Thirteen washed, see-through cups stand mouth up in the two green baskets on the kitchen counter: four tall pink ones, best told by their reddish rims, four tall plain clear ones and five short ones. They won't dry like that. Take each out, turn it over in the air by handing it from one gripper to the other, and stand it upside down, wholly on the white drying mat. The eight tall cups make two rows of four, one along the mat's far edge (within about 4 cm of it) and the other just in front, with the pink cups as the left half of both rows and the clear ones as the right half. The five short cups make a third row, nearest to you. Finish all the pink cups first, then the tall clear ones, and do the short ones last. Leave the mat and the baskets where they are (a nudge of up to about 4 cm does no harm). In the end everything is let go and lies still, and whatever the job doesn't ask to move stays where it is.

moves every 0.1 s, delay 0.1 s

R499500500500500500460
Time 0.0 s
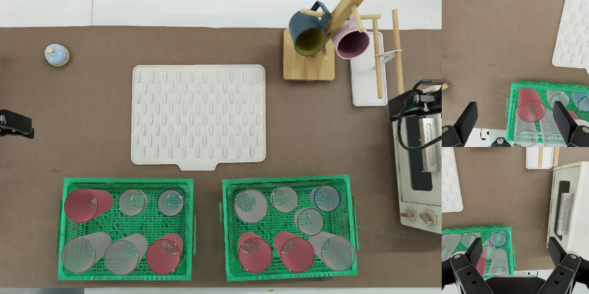C584 R595632281506600494600494500087e603590170 L404647272502600491599498511088e401587159

R499500499500500500460
R494500496500499500460
R489500493500498500463
R479500486500497500479
R471500480500496500487
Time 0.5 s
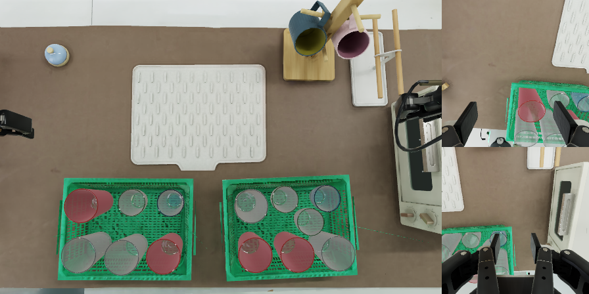C584 R594632280506600494600494501038e602590169 L404647272502600491599498511088e401587159

R465499472501495500500
R461498467501495500500
R464498468502496500500
R464499468502496500500
R463500469502496501500
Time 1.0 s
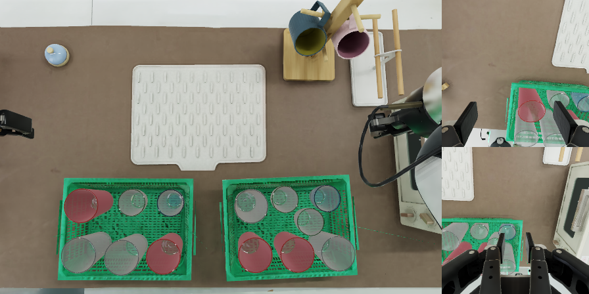C584 R580631273507600494599494510031e600588164 L404647272502600491599498511088e401587159

R462501469502495501500
R470501476502497502500
R470501475503496502500
R468501474503496502500
R463501471502495502500
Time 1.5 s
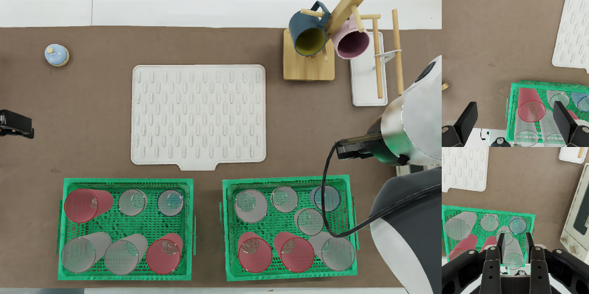C584 R567631264508600495598493518031e599586158 L404647272502600491599498511088e401587159

R469501475502496502500
R468500475502496502500
R467501474502495502500
R462501472502495502500
R469501476502496502500
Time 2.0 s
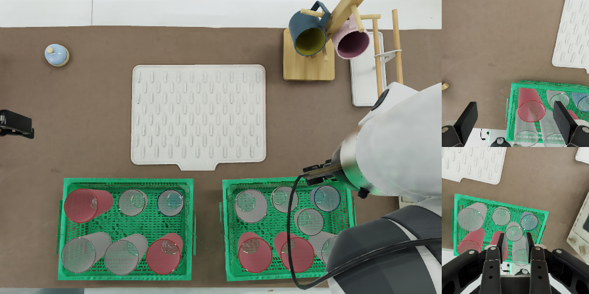C584 R555631256509600496596493526031e598585153 L404647272502600491599498511088e401587159

R468500476502496502500
R467500475502495502500
R463500472502495503500
R470500477502496503500
R469500476502496502500
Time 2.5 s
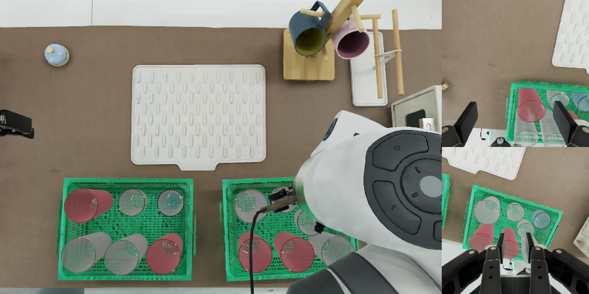C584 R541632247509600497594493535031e596585150 L404647272502600491599498511088e401587159

R468500475502496502500
R463500472502495502500
R470500477502496502500
R469500476502496502500
R468500476502495503500
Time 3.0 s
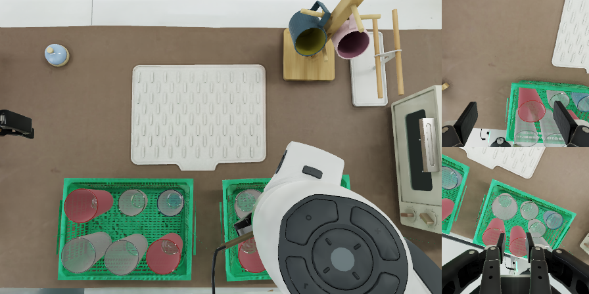C584 R529632239509600499590492542031e595585148 L404647272502600491599498511088e401587159

R463500473502495503500
R470500478502496502500
R468500477501496502500
R466501478501496502500
R461501476501495502500
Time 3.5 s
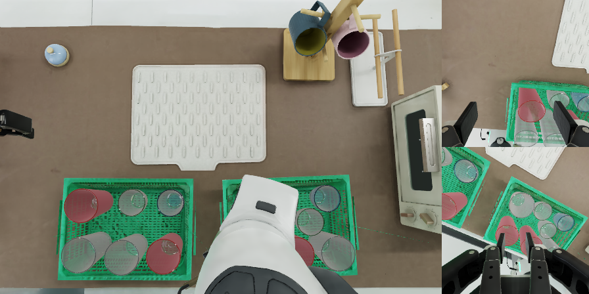C584 R517632230509600501586492550031e594585147 L404647272502600491599498511088e401587159

R467501482501496502500
R464502482501496502500
R462503484500496502500
R457505482500495502500
R463503487500496502500
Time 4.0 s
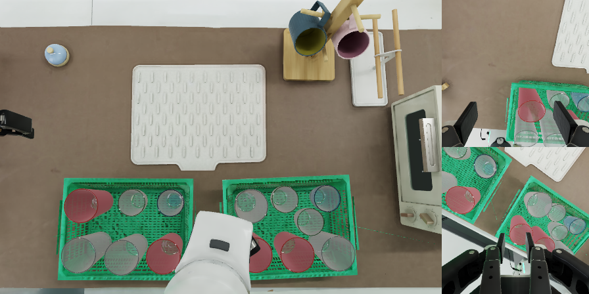C584 R506633220508600502582492556031e592585146 L404647272502600491599498511088e401587159

R463506487501496502500
R462508487501496501500
R459511485502495501500
R466509489502497500500
R466513490502497501500
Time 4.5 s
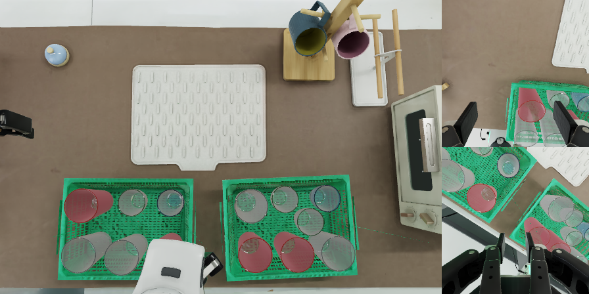C584 R493637212507600501578494562031e589586149 L404647272502600491599498511088e401587159

R465516490502497501500
R463520489502496501500
R470517492502497500500
R471521492502498500500
R471525492502498501500
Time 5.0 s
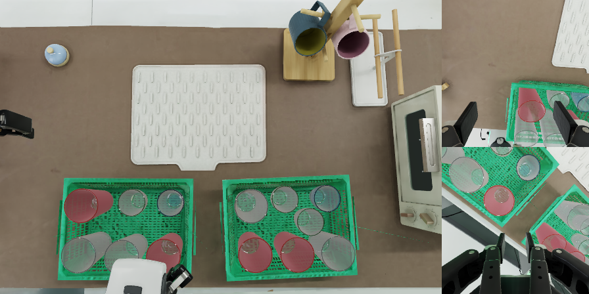C584 R482644205507600502574494566031e585588153 L404647272502600491599498511088e401587159

R469530491503498501500
R476525494503498500500
R479530494503499500500
R480533494502499500500
R480536494503499501500
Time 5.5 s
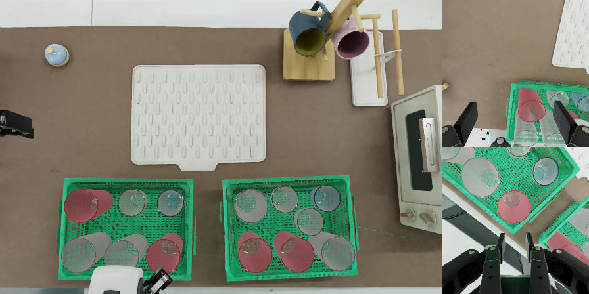C584 R474654201506600502572494569031e581589156 L404647272502600491599498511088e401587159

R481542493503499501500
R482544494503499500500
R486538496
R489534498
R491530500
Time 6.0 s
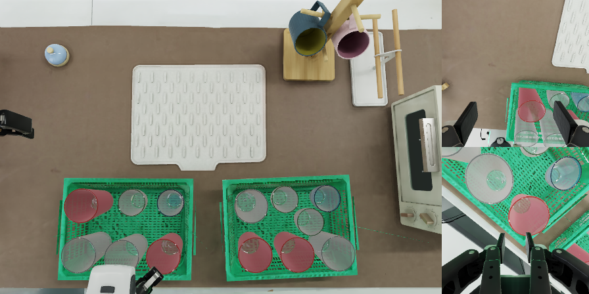C584 R468669197507600502570494571031e578591159 L404647272502600491599498511088e401587159

R493526501503500501500
R495520502503500501500
R496516502503500501500
R497514502503501501500
R497513503503501501500
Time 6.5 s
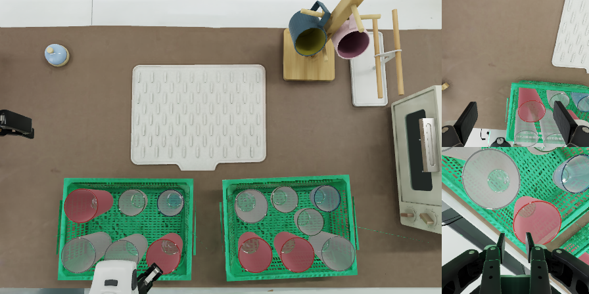C584 R467677197507600502570494571031e576592161 L404647272502600491599498511088e401587159

R497513503503501501500
R497511503503501501500
R497511504503501501500
R497511504503501501500
R497509504503501501500
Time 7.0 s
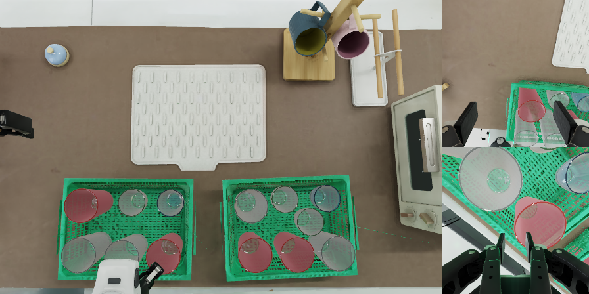C584 R467680196506600502570494571031e576593162 L404647272502600491599498511088e401587159

R497508504
R497506504
R497504505
R497503505
R497503505
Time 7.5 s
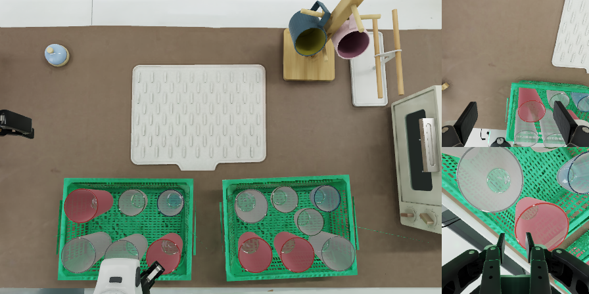C584 R466682196506600502570494571031e576593162 L404647272503600491599498511088e401587159

R497503505
R497503504
R498503503
R498502501
R499501501
hold
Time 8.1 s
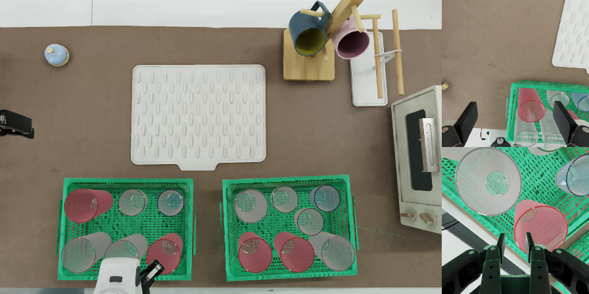C584 R466683197506600504570493571031e575593162 L404647272503600491599498511088e401587159

hold
hold
hold
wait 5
R501511501
R501521501
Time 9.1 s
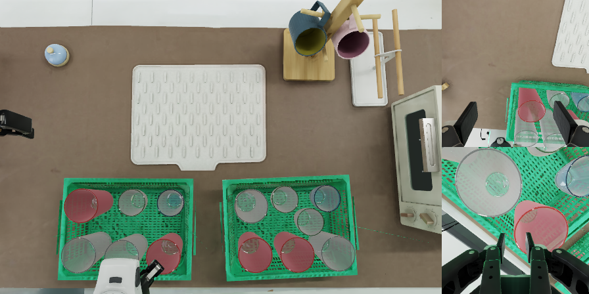C584 R466683197505600505570493571031e575593162 L404647272503600491599498511088e401587159

R502529502
R503532502
R502526502
R502519501
R501508501500500500468
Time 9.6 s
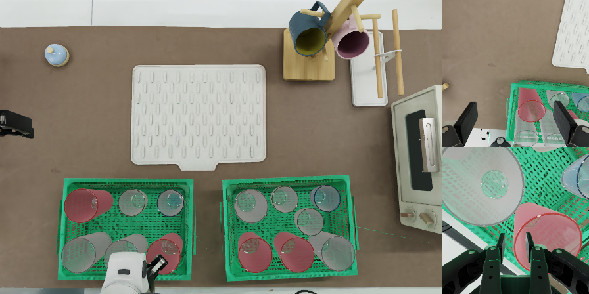C584 R466693198506600505570493571031e574594164 L404647272503600491599498511088e401587159

R500501501500500500468
R500497501500500500470
R500496501500500500487
R500495501500500500493
R500495501500500500493
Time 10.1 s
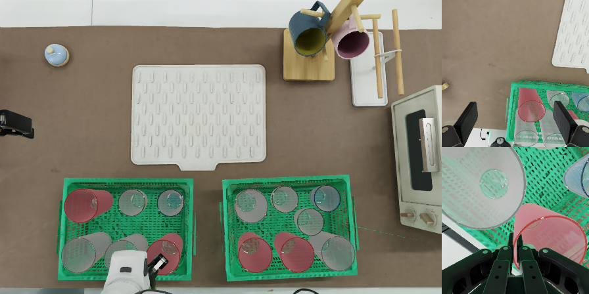C584 R466695197506600504570493571007e574594164 L404647272503600491599498511088e401587159

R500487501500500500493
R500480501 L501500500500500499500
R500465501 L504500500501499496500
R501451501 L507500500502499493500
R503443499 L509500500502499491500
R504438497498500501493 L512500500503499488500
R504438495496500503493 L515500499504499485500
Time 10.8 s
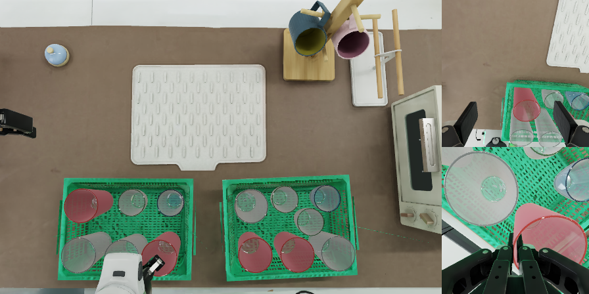C584 R466685199505600507571492570007e575593163 L406647273508599491599493512088e400587159

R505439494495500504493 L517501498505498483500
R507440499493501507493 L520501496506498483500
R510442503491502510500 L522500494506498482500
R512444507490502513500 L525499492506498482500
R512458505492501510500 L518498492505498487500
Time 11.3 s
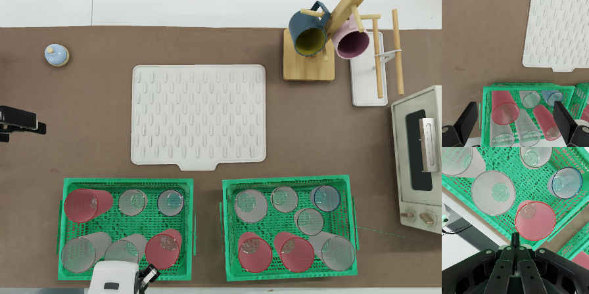C584 R465665200497600503575501567000e580590158 L414648274529596495595472514088e400587157

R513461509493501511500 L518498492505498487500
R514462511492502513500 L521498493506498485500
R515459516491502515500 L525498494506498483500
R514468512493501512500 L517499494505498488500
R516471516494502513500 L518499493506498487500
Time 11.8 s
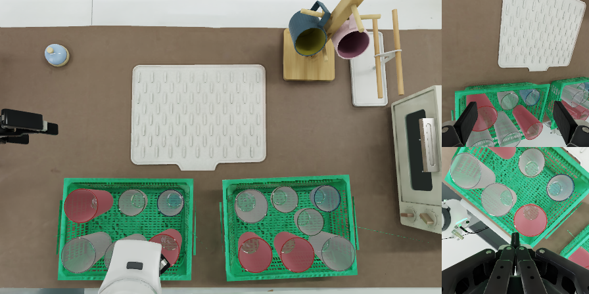C584 R469652208482598495577517562000e586588153 L422647273546589500588455514088e400586154

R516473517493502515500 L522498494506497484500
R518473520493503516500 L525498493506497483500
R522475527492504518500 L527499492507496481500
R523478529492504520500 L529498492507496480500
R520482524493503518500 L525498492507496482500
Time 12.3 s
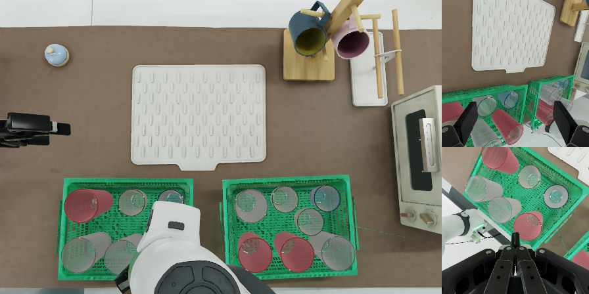C584 R474643219465593488576536554000e590586151 L431647273563577505576437514088e400585151

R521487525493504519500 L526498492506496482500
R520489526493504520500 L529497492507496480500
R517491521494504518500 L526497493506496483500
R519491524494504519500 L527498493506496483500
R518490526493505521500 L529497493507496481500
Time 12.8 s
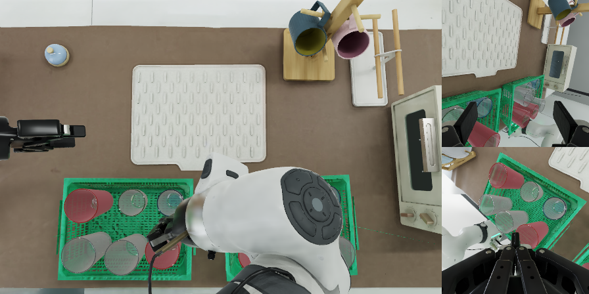C584 R481641232445582483571556543000e593586151 L441647273580559511558419512088e400585148

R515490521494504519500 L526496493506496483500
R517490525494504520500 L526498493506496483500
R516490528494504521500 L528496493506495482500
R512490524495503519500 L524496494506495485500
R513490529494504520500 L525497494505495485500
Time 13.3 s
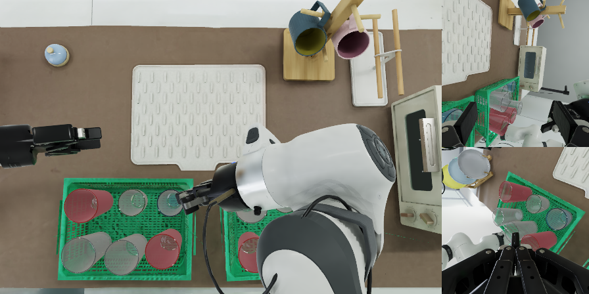C584 R488641244428567482560573531000e595586153 L452646272591538516537407509088e400585147

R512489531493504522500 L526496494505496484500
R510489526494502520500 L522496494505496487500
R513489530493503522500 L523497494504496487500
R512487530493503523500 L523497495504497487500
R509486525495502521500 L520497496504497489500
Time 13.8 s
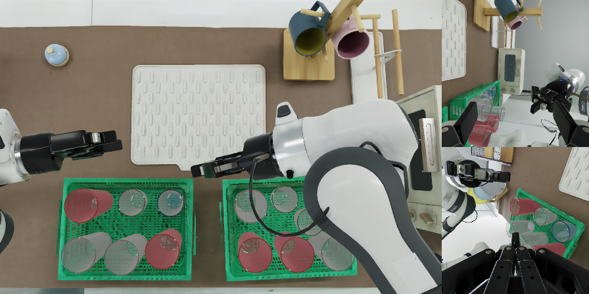C584 R495641257415550483547587518000e596587159 L461646272596520521519402505088e400585147

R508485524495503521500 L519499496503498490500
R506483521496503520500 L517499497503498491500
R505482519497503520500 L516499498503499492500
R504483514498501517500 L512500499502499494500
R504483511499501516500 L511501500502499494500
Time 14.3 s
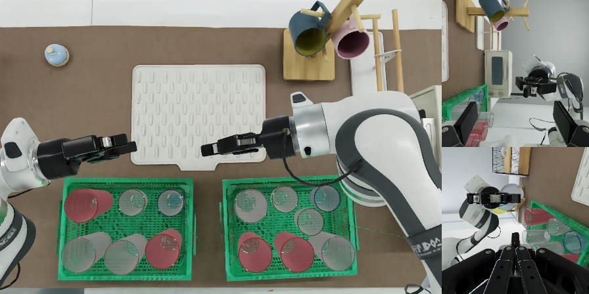C584 R499642266406532486531595507000e597589166 L467645271597509524508400503088e401585148

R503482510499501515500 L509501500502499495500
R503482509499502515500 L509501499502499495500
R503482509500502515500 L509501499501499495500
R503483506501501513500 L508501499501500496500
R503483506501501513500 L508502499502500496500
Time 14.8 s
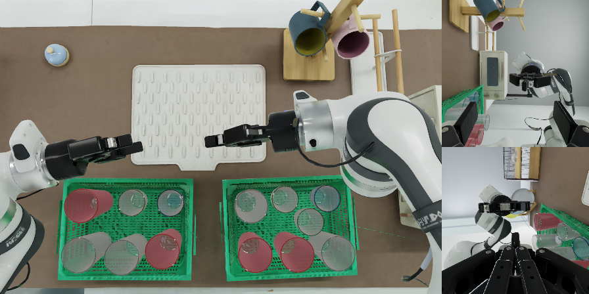C584 R500642270403521488521598501000e597590169 L470646271597504524504400502088e401585149

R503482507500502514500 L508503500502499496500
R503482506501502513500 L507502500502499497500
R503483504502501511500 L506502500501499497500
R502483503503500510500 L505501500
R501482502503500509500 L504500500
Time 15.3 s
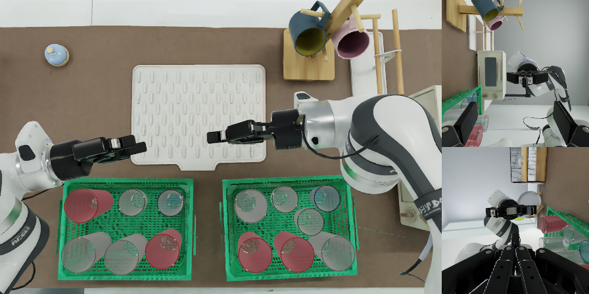C584 R501642272402514490515599497000e598591171 L471647271597502525502400501088e401585150

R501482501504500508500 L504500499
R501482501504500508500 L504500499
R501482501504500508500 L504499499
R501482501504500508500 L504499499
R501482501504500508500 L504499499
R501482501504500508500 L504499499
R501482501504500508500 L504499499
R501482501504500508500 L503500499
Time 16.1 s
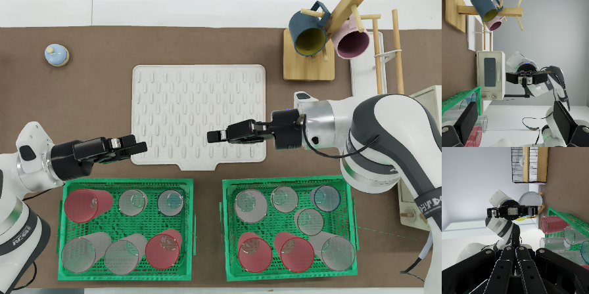C584 R501641272401513490513599498000e598591171 L471647271597501525501400501088e401585150

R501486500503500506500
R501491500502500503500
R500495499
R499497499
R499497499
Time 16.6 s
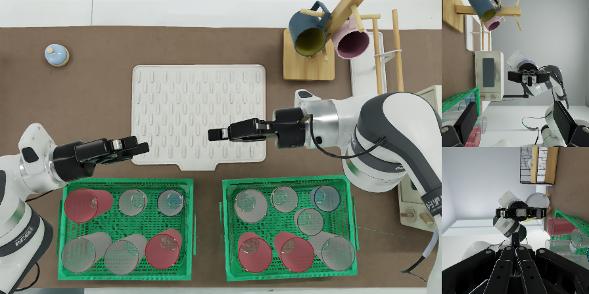C584 R501638272401508491508600500000e598591171 L472647270597500525500400501088e401585150

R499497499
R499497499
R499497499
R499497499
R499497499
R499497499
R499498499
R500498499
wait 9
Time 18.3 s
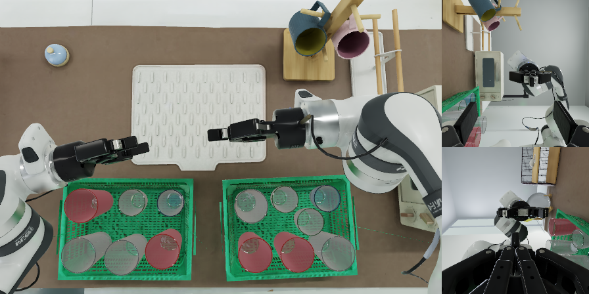C584 R501637272401507491507600501000e598591171 L472647270597500525500400501088e401585150

hold
R499501499500499499531
R499501498501498497531
R497502493504496491530
R495503488508493485516
R490503480511490479500
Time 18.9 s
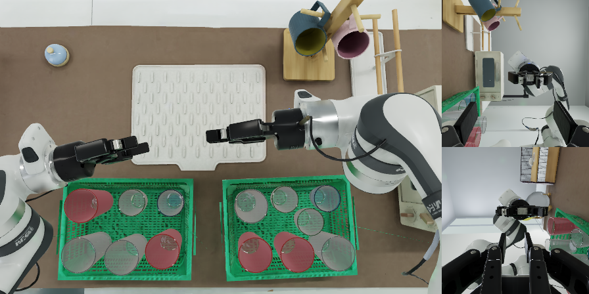C584 R501638271401510489510599503030e598590170 L472647270597500525500400501088e401585150

R485501475512490476500
R480501469512490475500
R477501465513491475500
R483502474509494481500
R485503474509494481500
